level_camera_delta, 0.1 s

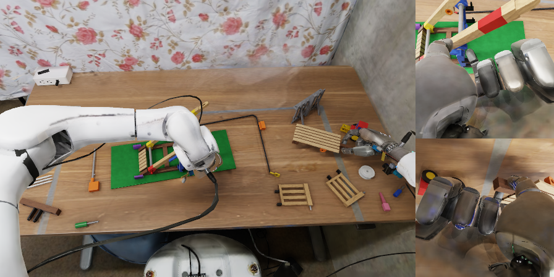R 479 833 532, -45 88 18, -41 -2 -91, 9, tips -39 -156 235, -38 -172 236, -19 -147 138, 2 -149 134, 22 -157 126. L -74 754 461, -43 34 84, 68 73 5, 26, tips -72 151 225, -70 185 226, -35 155 127, -17 158 124, 2 165 116. Camera 896, 0 83 56, 100 0 0

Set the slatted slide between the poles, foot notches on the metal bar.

R470447502497495502491r500500500l500500500 L510486481495500491502i500499500
